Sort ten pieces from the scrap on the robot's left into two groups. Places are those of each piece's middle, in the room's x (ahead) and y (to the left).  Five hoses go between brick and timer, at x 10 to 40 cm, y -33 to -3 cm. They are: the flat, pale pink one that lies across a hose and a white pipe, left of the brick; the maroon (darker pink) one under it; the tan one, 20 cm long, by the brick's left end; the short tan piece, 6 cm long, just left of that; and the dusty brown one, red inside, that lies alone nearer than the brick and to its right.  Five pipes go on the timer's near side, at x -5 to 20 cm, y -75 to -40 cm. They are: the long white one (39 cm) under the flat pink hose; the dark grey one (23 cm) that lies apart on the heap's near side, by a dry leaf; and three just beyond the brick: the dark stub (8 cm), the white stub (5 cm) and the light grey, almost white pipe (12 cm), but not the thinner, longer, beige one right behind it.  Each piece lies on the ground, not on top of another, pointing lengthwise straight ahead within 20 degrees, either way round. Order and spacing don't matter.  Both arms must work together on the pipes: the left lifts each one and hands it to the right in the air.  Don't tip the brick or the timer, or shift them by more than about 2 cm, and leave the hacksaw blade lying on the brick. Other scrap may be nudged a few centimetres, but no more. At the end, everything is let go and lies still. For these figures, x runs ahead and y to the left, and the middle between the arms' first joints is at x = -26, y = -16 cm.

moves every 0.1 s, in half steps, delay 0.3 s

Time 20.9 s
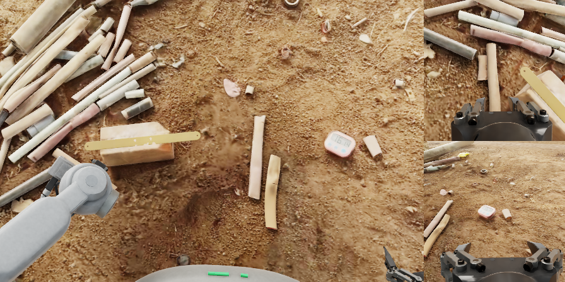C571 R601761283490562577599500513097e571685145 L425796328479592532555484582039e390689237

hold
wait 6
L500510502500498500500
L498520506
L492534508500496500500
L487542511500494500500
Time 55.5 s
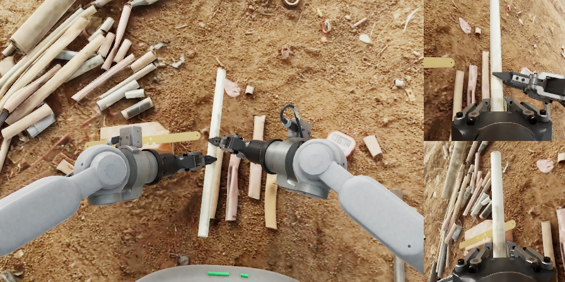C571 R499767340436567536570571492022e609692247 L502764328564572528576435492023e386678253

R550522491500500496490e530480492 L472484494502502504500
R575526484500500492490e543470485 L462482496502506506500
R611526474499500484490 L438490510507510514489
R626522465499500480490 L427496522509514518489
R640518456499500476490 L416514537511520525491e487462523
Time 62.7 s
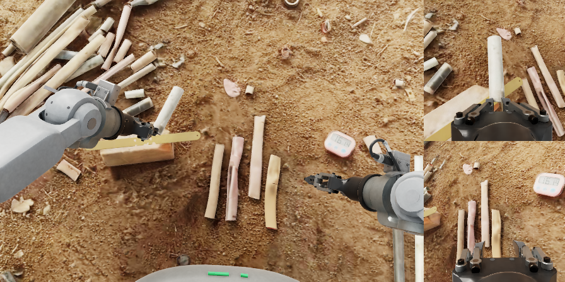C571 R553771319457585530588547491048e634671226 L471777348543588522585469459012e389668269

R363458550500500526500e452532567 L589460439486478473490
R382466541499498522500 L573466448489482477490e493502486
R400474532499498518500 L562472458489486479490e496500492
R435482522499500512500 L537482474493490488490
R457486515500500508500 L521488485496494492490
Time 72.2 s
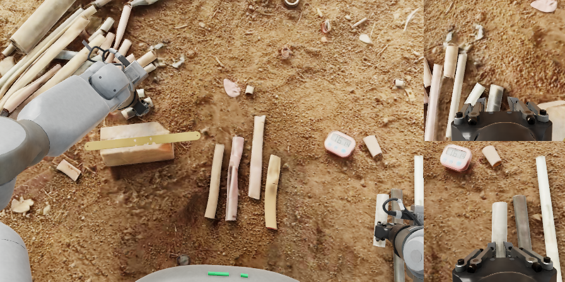C571 R601798298503595532599501489012e639663220 L456802378511595530568515428038e420669294

R498524498 L483528511
R498516498 L486518507
R500510498500500498529 L486510505502500502461
R500508496500500498529 L490506501500500502461
R498506496500500500525 L492506496500500502472
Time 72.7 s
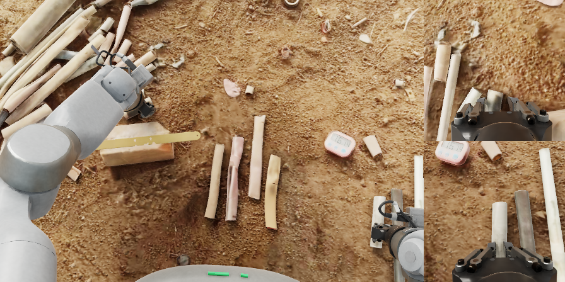C571 R601804298503595532599501489012e637667222 L458811380511595530568515428038e432677294

R500504496500500500508 L492504494500500502472
R502504496 L494504494500500502472
R500502496 L494504494
R500502496 L494506494
R502502496 L494506494
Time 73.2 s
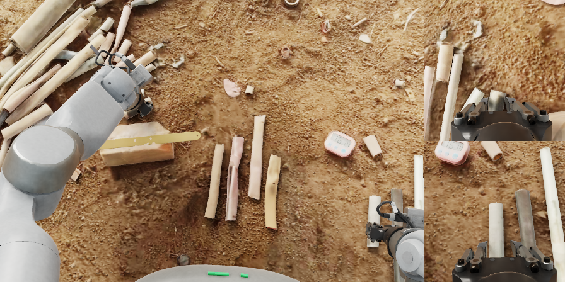C571 R601805298504595532599500488040e637668222 L457811381511594531568516428028e434678294

R500502496 L494504494
R500504496 L494504494
R500504496 L494506494
R500502496 L494506494
L494504494
L494504494
L494506494
L494506494
L494504494
L494504494
L494506494
R500488496 L498498498
R500472492 L502492504
R485446491500500504500 L515474511
R472428494501500510500 L523460519500498498490
R439418512503500518509 L539438512495492490490
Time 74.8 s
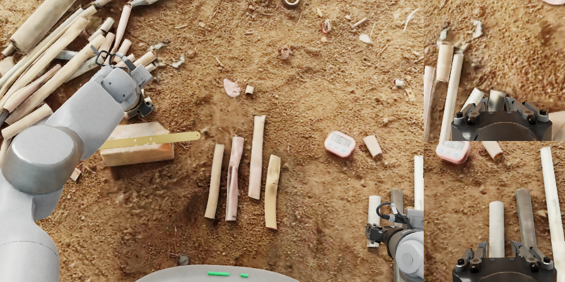C571 R600804297504595532599500489040e637667221 L457811381511595531568516428028e433677294

R415418523503500522509 L538424500493486484490
R386428539504498528507 L543406483489480477490
R372438545504498530500 L548400463484474473490
R365446550504498532500e483542511 L555400449482470469490
R357446550502498532500e477552513 L561404438480468465490
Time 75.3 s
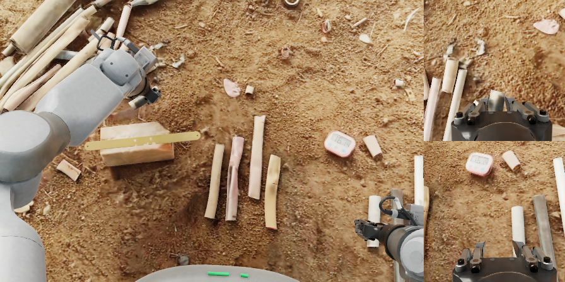C571 R586788298491594533598513488048e640660219 L464797383515595528574508434028e425669296

R359444552502500534500 L566424424480466463490
R359442556506500534500 L565442416480466465490
R361446550504498532500 L574466400478468465490
R359446548504498532500 L580474395480468465490e452500459
R361446550504498532500e454562533 L580480393480468465490e456498460
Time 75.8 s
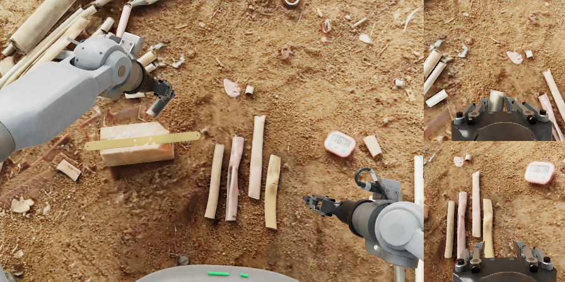C571 R553775309466588534591539489049e636669223 L477774370535591521589475461028e405662289

R365448548502500532500e448564531 L574482392480470469490
R378452543502500530500 L563484406482474473490
R394456538503500526500 L556482423485480477490
R430472528501500516500 L533488452491486486490
R455480519501500510500 L518494469496492492490
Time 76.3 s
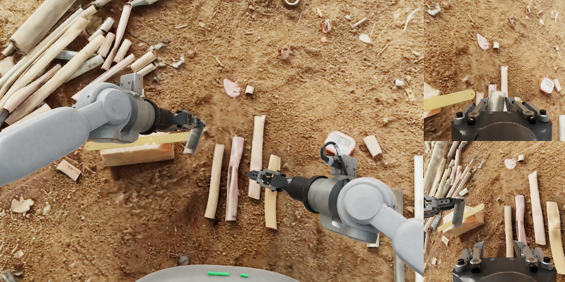C571 R520762319444575535578563491049e627681231 L496767347555581520583444495028e394664279

R483490513 L507498484
R492494506 L500502492
R498496504
R498496504 L496502498
R500498504 L496502498
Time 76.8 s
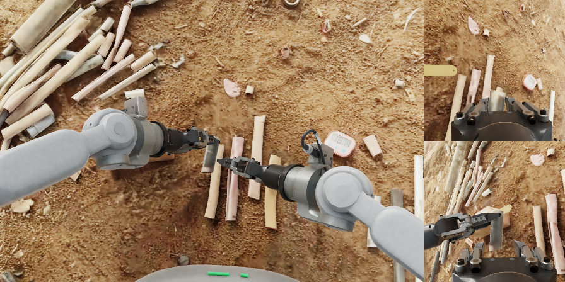C571 R506757324436568536571570492049e621687235 L503764338561576521577437506028e391665274

R500498504 L496502498
R500498504
R500496504
R500496504
R498498502
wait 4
R488510509
R475522515
R459536520
R451546523
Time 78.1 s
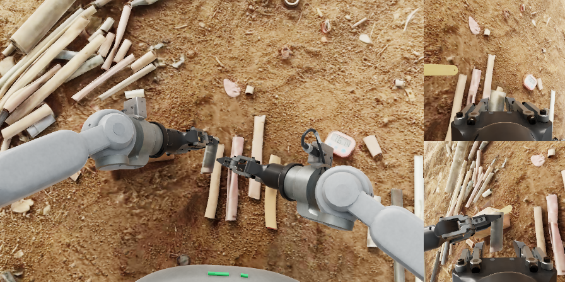C571 R506757325436568536570571492049e620688236 L502765338561576521577437506028e390665274

R463536516
R477524509
R490512507500500500460
R496506504500500500460
R498502500500500500462
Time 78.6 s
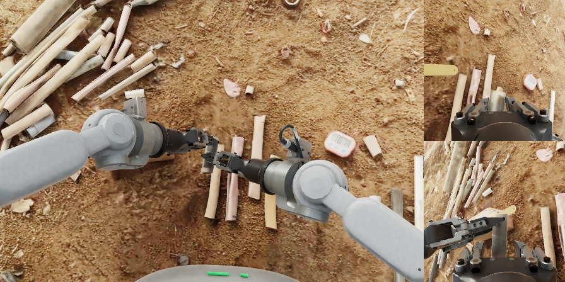C571 R498765329436568536570571492049e612693240 L502765338561576521577437506028e390665274

R498500500500500500474
R500500500500500500474
R500500500500500500474
L502500500500500500514
L500498500500500500513
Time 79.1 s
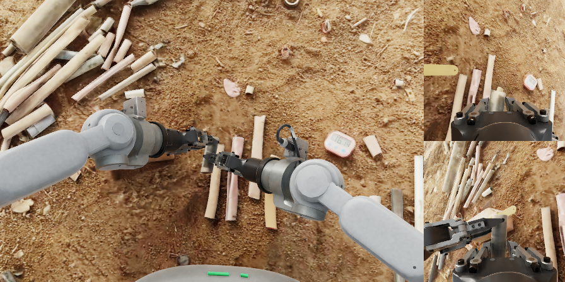C571 R497766330436568536570571492027e611694241 L502765338561576521577437506027e390665274

R508506500 L492490496500500500511
R516512499 L482480495
R544524493500500494490 L462478504504506506500
R565534488499500490490 L449478513511512511500
R593538481499500482490 L432496530519524523488
R611540474497500476490 L422514539524532531488
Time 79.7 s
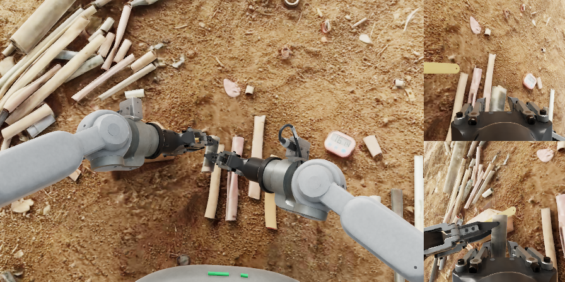C571 R499767330436567536570571492027e612693240 L500763337561577520577437506038e389664273

R626536467496500470490 L415534561528538538491
R632532462498500466490 L410550569530542542500
R634528458498500464490 L414558573530542542500
R632526458498500464490 L414560573531542544500
R632526460498500466490 L412560571531542544500e535482546
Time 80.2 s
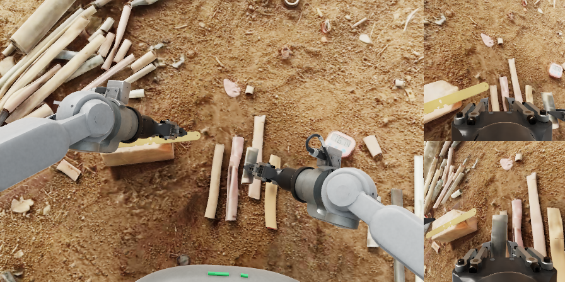C571 R524776325450579535582556491027e621686235 L482766346546586522587460472028e387658275

R634528458496500466490 L414558571531544544500e537482544
R636530458496500464490 L410560571533544546500
R632530458496500464490 L414562569533544544500
R622538459496500466490 L422566565528540540500
R614546463496500470490e509492475 L426568566526536539500
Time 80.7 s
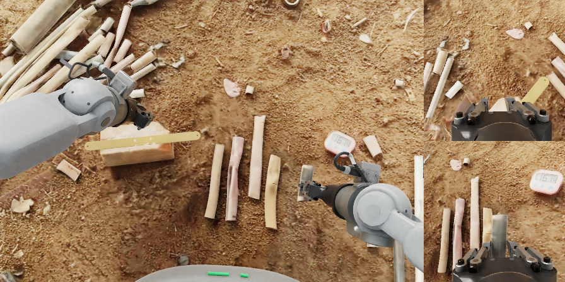C571 R560783316479592534596526489027e631676228 L459782364520591536571512430027e397657285

R588548471497500476490e501504482 L443562555520526529500
R569546478499502482490 L455556545513518521500
R537534490499502490490 L472536536509510512500
R513530489 L483524525504502506500
R502516498 L491510515
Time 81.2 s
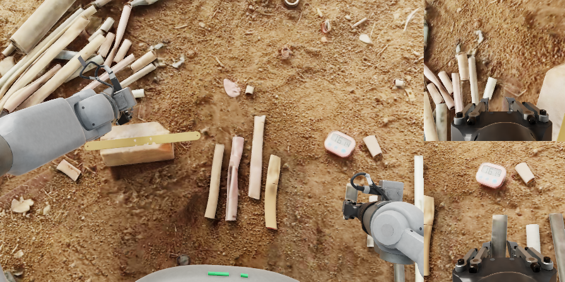C571 R584792309500595532599503489027e633673224 L446797377509587549542542419027e406662291

R500506498 L496504506
L498500504
hold
L502498504
L502498504
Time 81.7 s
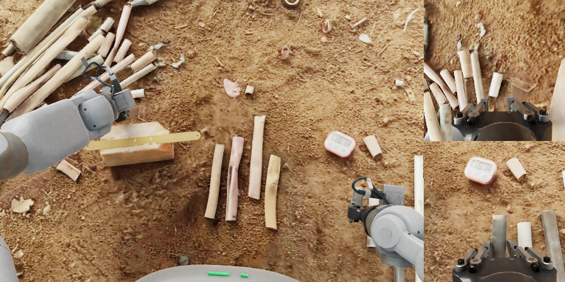C571 R587797308503595532599501488027e633675224 L443802380506586551539545420027e412666292

L502498504
L502498504
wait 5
R500506500 L500508508500504500500
R500510500 L501516514500508500500
R502520498 L497530520500510502500
R502528500 L493540524500510502500
R502532498 L491538525
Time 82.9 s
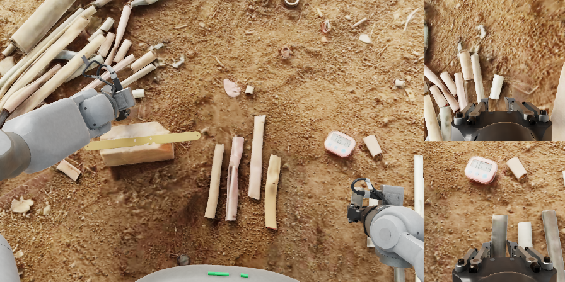C571 R587797307503595532599500489027e632675224 L445803382509585551536545419027e415668292

R502532500 L485532523
R504522500 L487522517
R502514500 L493514510
R502508500500500500514 L492508506500498500472
R502506500500500500514 L494504502500498500472
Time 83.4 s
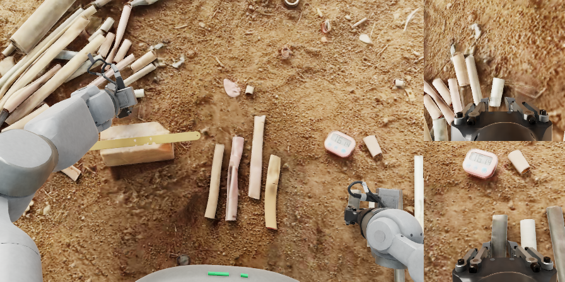C571 R587803307503595532599501489027e630678224 L445811387511586551532545417027e424675292

R502502500500500500512 L496502500500500500482
L498502500500500500486
L498502498500500500486
L500502496500500500486
L500502496
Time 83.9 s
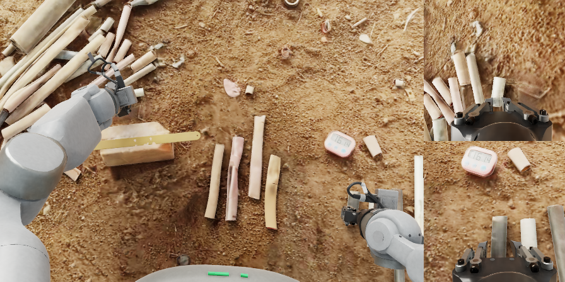C571 R587805307503595532599500489039e630679225 L444812388511585551532545417014e428678292

L498502498
L496502498
L496502498
L498502498
L498502498
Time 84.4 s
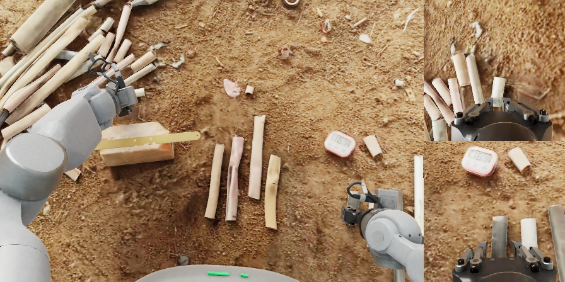C571 R587805307503595532599501489039e630679225 L445812388511585551532546417014e428678292

L498502498
L500502496
L500502496
hold
hold
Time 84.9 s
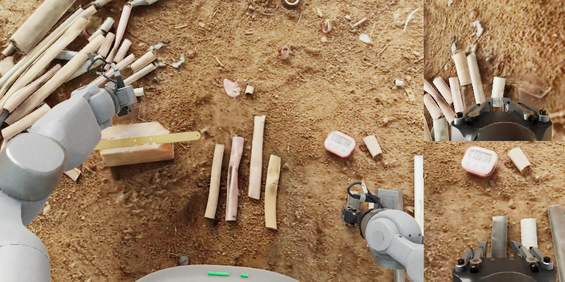C571 R587805307503595532599501489039e630679225 L444812388511585551532546417014e428678292

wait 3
R500490496 L504494502
R500478492 L512486503
R487454491500500504500 L532466502498498498490
R476438493500500508500 L548454499496496494490
R452422507501498514500 L567438482489488485490
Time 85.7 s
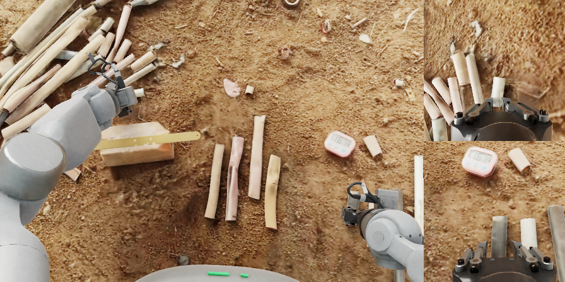C571 R587804307503595532599500489039e630678224 L445812388510586551532545417014e427677292

R435416518499498520500 L578432461483480477490
R410420535502498528500 L585428439476470467490
R398430544502498530500 L588428423470462462490
R386440547502498532500 L587430411466458460490
R377442551502498534500 L587426413468456458490e438488464
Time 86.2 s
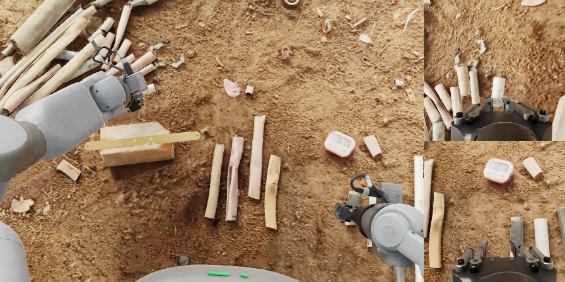C571 R575788307491595531599513489039e634673223 L456798383513589544548533419014e416666294

R377446549500498534500 L589432409468456458490e444498459
R379446551502498534500 L587440405466456458490
R381448553502498534500 L588446401466458458490
R381448549500498534500 L584450401466458460490
R383448549500500532500 L582454399466458462490
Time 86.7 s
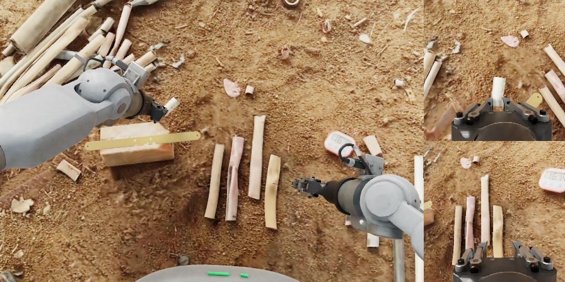C571 R547774318464588530591540491039e630677229 L475781362532591525582487444014e401661286

R385448547500500532500e463522550 L585452403468456460490e466502462
R400456540500498528500e469514548 L571458418474464465490e472498470
R422468533501498520500 L554468427476472473490
R449482517499498512500 L537480452485482483490
R465486510499500510500 L523486475491490490490
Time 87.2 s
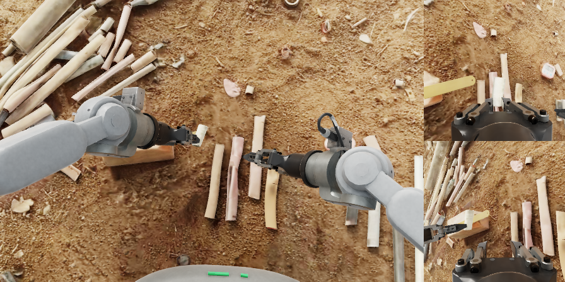C571 R518761329440574530576564492039e622683239 L495768339555582517583446489014e391663276

R486492507e501490516 L512492491496496496490
R494496502e505488512 L504496500
hold
hold
hold
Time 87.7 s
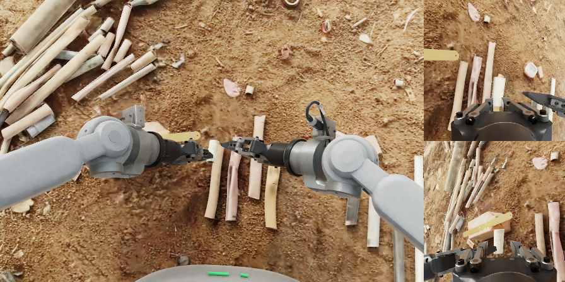C571 R508757333433568530570571492039e619685244 L501765330562577515578437504014e388664272

hold
R490514507
R477526511
R459540516
R449546519e458518538
R459536514e468506536
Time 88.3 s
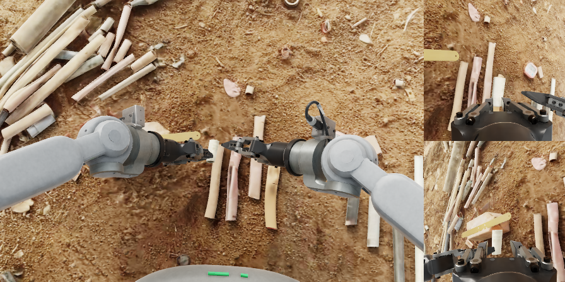C571 R507759334434569530570571492039e618685245 L501765330562577515577437505014e388664272

R474524507
R488512503500498498461
R494504502500498500461
R496498504502500500472
R500502502500500500487e502492508
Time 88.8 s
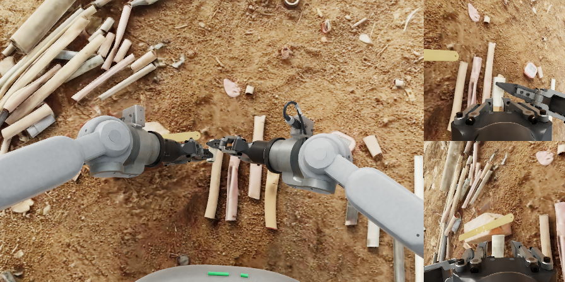C571 R500767337434569529570571492034e611687251 L502764330562577515577437504014e388664272

R500502502500500500487e502492508
R500502500500500500487
hold
hold
L498500498500500498526
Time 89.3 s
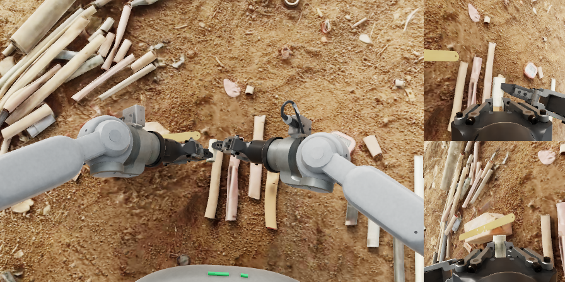C571 R499767337433569529570571492014e611687253 L502764330562577515578437505014e388664272

L498498498500500498526
R510506497 L490490497500500500523
R518512495 L480482495500500502508
R545526485502500494490e525482491 L454478495500494506500
R565534474501500490490e535478482 L436478496499488510500
R594538457503502480490 L408498495497476518500
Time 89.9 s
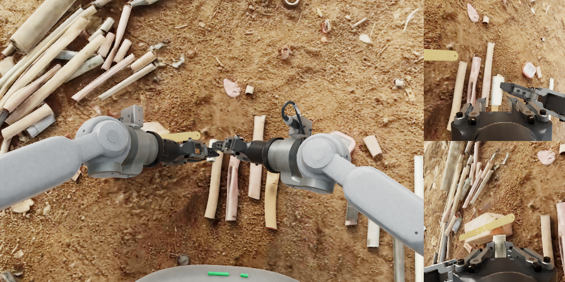C571 R499768337433568530570571492014e612686252 L501763330562577515577436504038e387663271

R609536444506504474490 L394512498495470522500
R618532429506504470490 L380534495494464526500
R622530425506504468490 L372550499494458530500
R624526425508504465490e550470425 L372558495492458533500
R624526423508504465490e544472423 L372558495490458533500e497516480
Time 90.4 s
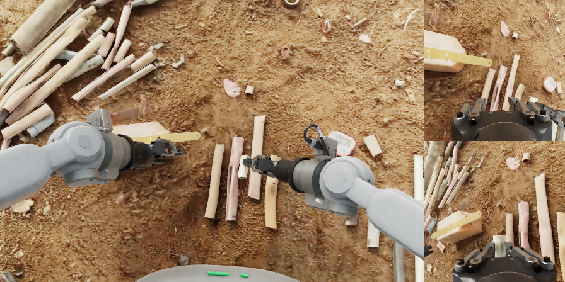C571 R520776328446577534580560493014e622681244 L479763331547585524583448521039e379656264

R620522427508504467490 L370556500492456533500e501524484
R622520433508504465490 L366558502494454532500
R624526425506506466490 L370558502492456533500
R622528421506506466490e523472441 L368560502492456533500
R614536427506504468490e515484445 L378564503494460530500
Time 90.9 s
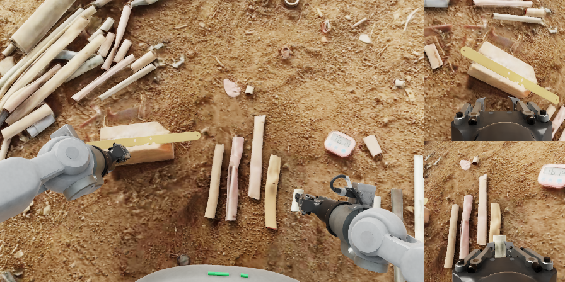C571 R552784311473587542594533493014e633673227 L446777331510595530579475556039e378658260

R605540438506504470490 L386570501492464529500
R582540459507504478490 L414566501493474520500e530550506
R558546463503502484490 L434558506497482514500e526546500
R531536480501500490490 L460540502498490508500
R510526491 L478524503
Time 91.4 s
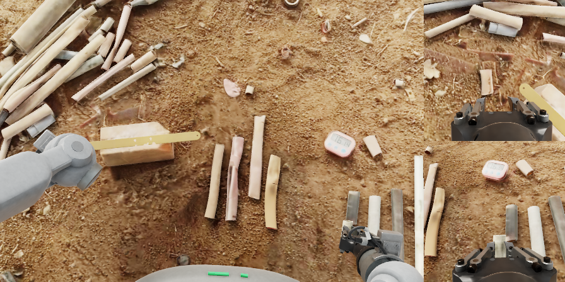C571 R580792295500587549599506490014e637668216 L417792333477595522559496581039e383665263

R498512500 L490510503
R496506500 L494506498
R496502502 L496502498
R496500502 L498502498
hold
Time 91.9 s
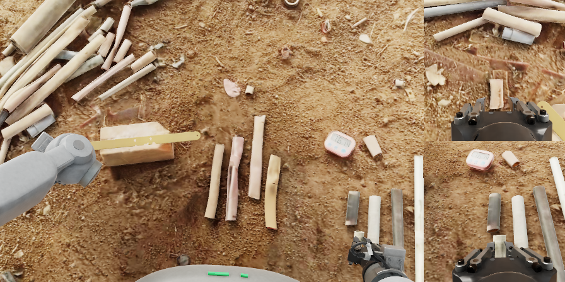C571 R587798291506587549599500489014e636669215 L410799334471594519554500584039e387671264

hold
hold
L496502498
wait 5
R500506500 L498510502
R500510500 L494520504500502500500
R502520500 L490534507
R502528498 L484542507500502500500
R500532496 L484542505
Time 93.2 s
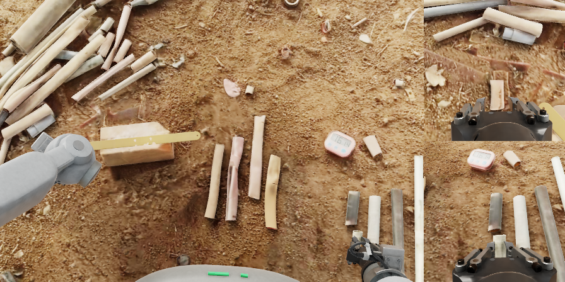C571 R586799291505587550599500489014e636670215 L410801334471594519554500584039e387672264

R500530496 L482536503
R500522498 L488524503
R502516498 L492516500
R502508498500502500521 L496510500498500500460
R502506496498502500521 L500506498498500500460
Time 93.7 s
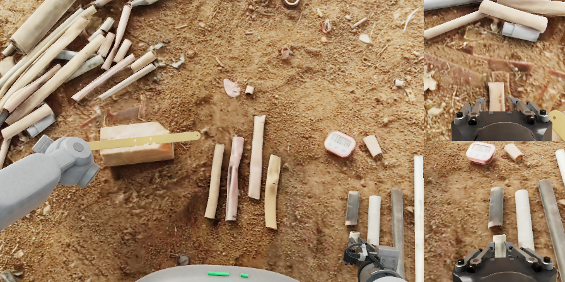C571 R586805291505587550599500489014e634674216 L407810336471594520556499583039e391676265

R502504498498500500518 L500502498500500500471
R504502498500500500506 L500500500500500500484
L500500500500500500484
L500500498500500500484
hold
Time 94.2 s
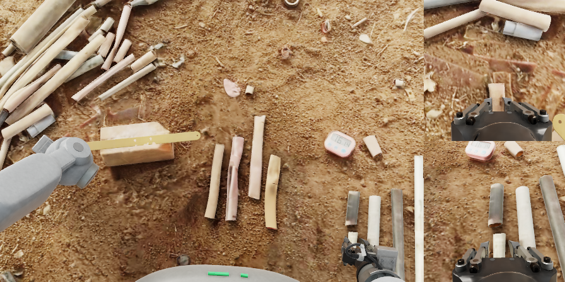C571 R586807291505587549599501489033e633675216 L406811336471594519556500583016e392677265

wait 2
R502486492 L508496494
R499474484 L517490489
R494442466 L537480476
R493420450 L552470465
R491408444 L576468458500508500490
